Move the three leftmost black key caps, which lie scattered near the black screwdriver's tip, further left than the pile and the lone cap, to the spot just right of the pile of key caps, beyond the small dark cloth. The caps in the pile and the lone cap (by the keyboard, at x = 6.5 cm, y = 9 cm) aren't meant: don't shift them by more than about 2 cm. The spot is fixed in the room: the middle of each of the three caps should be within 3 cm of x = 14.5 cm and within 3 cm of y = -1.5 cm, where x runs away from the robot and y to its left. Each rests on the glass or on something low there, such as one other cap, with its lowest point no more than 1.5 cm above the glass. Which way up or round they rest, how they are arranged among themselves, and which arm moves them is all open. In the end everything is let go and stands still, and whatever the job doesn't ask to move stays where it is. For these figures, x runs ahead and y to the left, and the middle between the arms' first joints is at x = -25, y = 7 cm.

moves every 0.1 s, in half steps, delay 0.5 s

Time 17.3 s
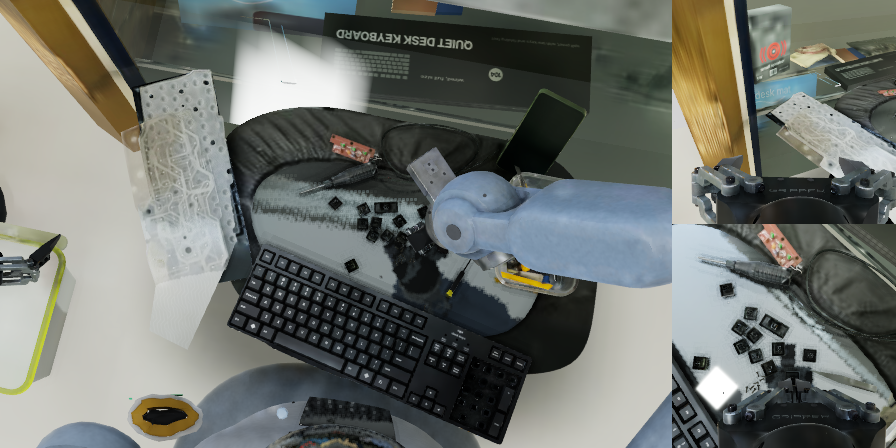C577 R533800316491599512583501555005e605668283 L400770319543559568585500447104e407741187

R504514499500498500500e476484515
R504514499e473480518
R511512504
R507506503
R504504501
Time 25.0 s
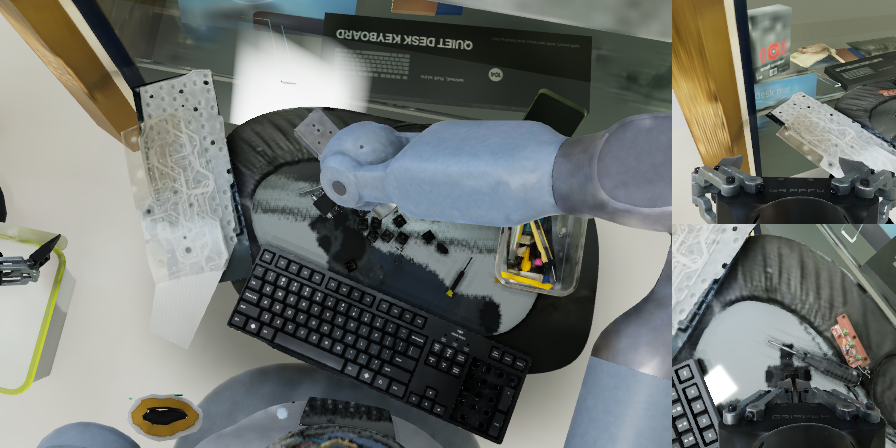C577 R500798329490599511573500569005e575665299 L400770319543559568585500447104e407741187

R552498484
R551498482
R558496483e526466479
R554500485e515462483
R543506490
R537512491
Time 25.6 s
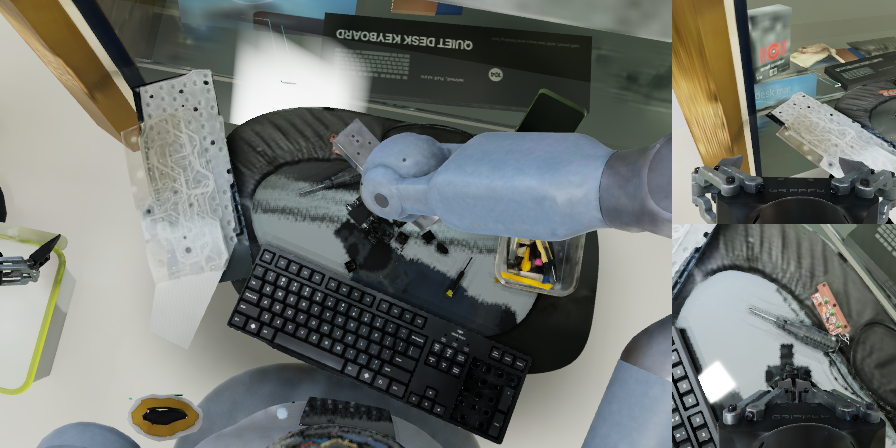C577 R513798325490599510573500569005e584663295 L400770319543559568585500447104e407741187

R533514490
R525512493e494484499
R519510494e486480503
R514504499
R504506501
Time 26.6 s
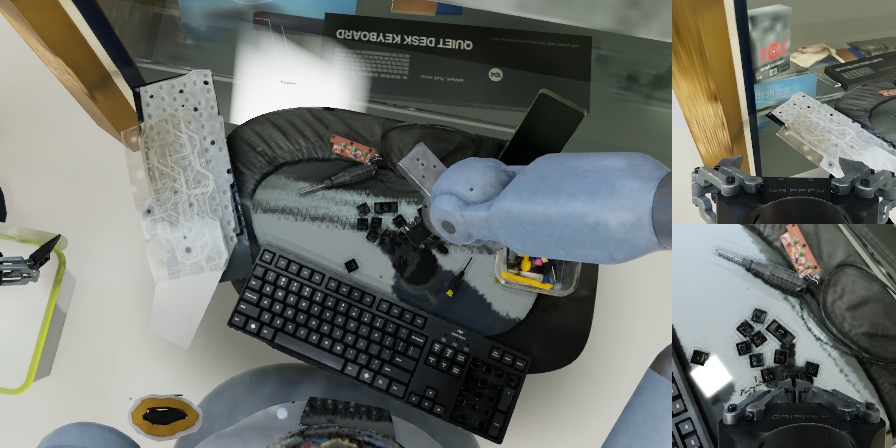C577 R531802319490599510573500569005e591656291 L400770319543559568585500447104e407741187

R501506506
R501504506
R501502504
R501502504
R501502504
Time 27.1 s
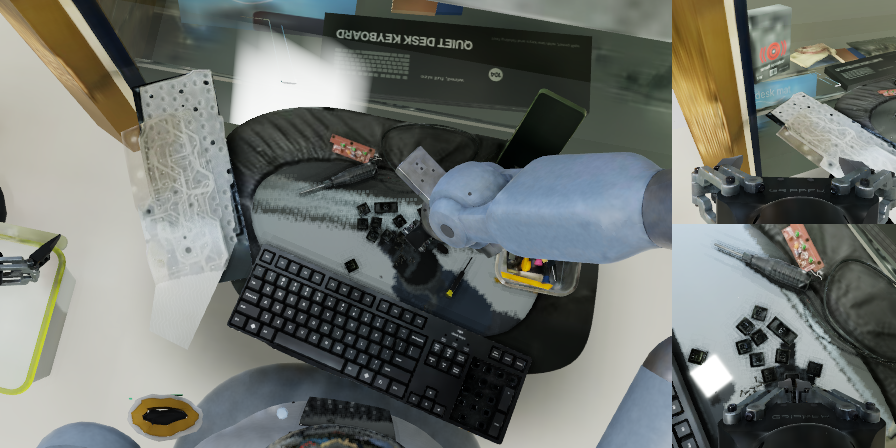C577 R531804319490599510573501569005e589657292 L400770319543559568585500447104e407741187

R501502504
R501502504
R501502504
R501502504
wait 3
R502498502500500500522
R502496502500500500522
R500474502500500500516
R500450502
R504418501
R510396498
R516394499
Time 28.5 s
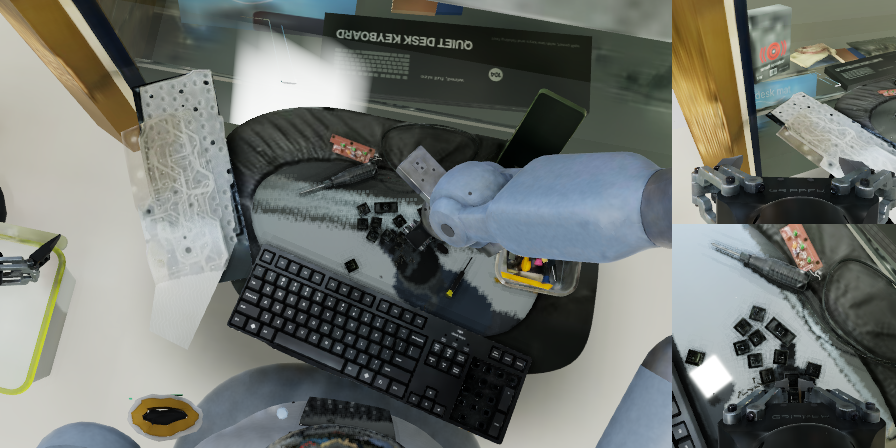C577 R531805319490599510573500569017e589656291 L400770319543559568585500447104e407741187

R520406496e506412446
R510446498e494442469
R504482501
R499498496
hold
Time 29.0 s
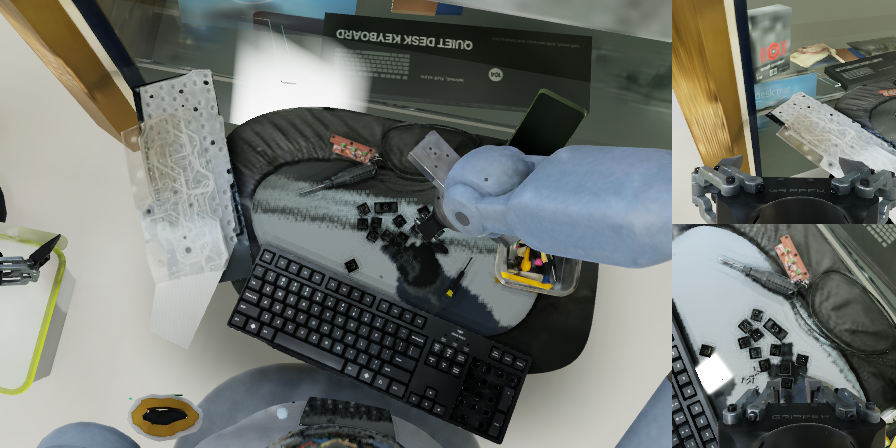C577 R534788319491599510573500569027e592645285 L400770319543559568585500447104e407741187

hold
hold
hold
hold
hold
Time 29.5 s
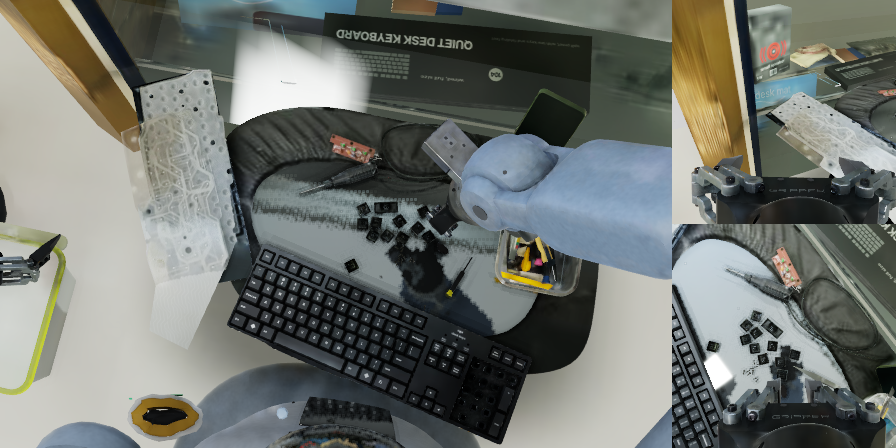C577 R536779319490599510573500569027e593635279 L400770319543559568585500447104e407741187

hold
hold
hold
hold
hold
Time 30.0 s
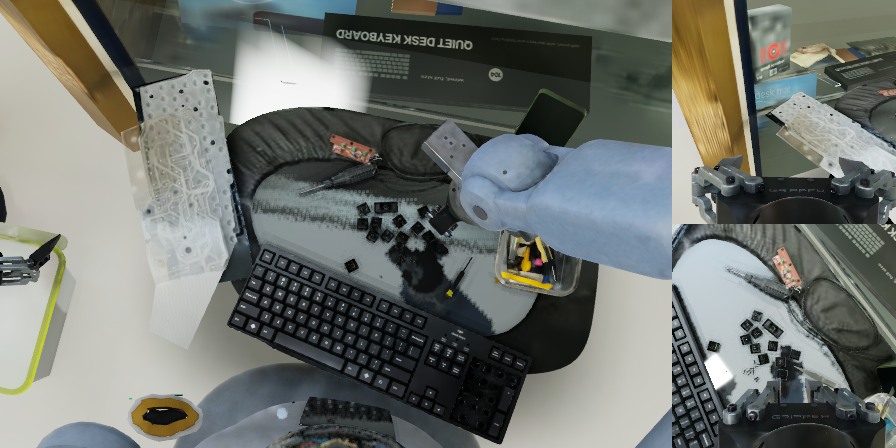C577 R536779319490599510573500569027e593635279 L400770319543559568585500447104e407741187

hold
hold
hold
hold
hold
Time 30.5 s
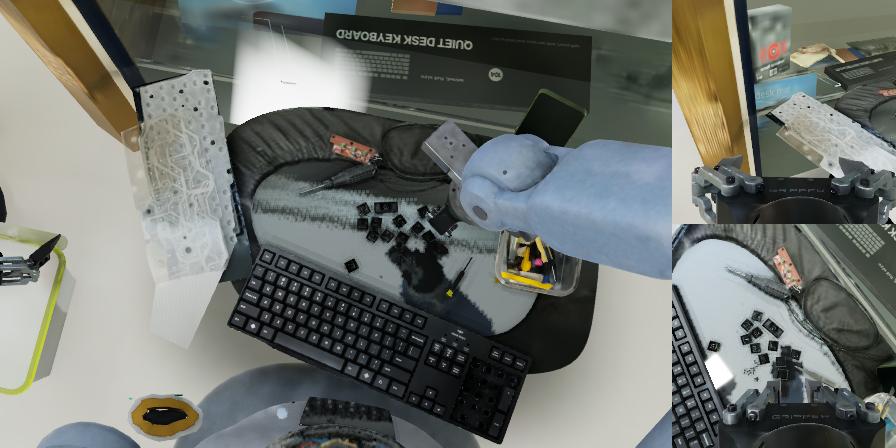C577 R536779319490599510573500569027e593635279 L400770319543559568585500447104e407741187

done
